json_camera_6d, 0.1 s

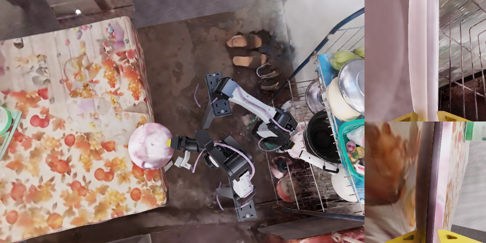R -56 95 1271, -95 -5 31, -30 -18 -94, 9. L 587 117 1564, 88 21 42, 25 54 -80, 9. Camera 1646, 0 -21 -98
{"right": {"position": [-0.056, 0.095, 1.271], "rotation": [-0.108, 0.982, -0.157, -0.298, -0.183, -0.937], "gripper": 0.009}, "left": {"position": [0.587, 0.117, 1.564], "rotation": [0.394, -0.815, -0.424, 0.255, 0.540, -0.802], "gripper": 0.009}}

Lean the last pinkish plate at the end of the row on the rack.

{"right": {"position": [-0.056, 0.095, 1.270], "rotation": [-0.106, 0.982, -0.158, -0.299, -0.183, -0.937], "gripper": 0.000}, "left": {"position": [0.585, 0.121, 1.567], "rotation": [0.412, -0.808, -0.421, 0.256, 0.546, -0.797], "gripper": 0.024}}
